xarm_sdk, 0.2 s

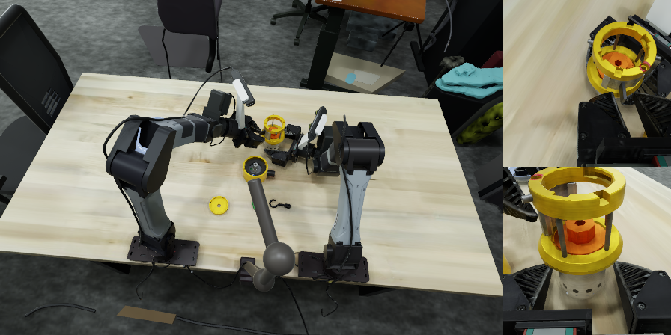R 422 -48 26, 34 93 -17, 94 -34 0, 78. L 395 -5 100, 36 -73 -58, -90 -43 0, 26. Camera -170 -8 846, 50 3 -87, 9 -100 2
right.set_servo_cartesian([422.1, -47.6, 25.9, 179.6, -80.3, 70.3])
right.set_gripper_position(717)
left.set_servo_cartesian([395.2, -5.2, 99.6, -179.6, -54.7, -64.6])
left.set_gripper_position(235)

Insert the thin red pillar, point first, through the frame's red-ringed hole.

right.set_servo_cartesian([414.6, -55.0, 32.8, 180.3, -80.2, 69.5])
right.set_gripper_position(723)
left.set_servo_cartesian([406.4, -1.3, 111.9, -177.1, -55.9, -65.8])
left.set_gripper_position(240)
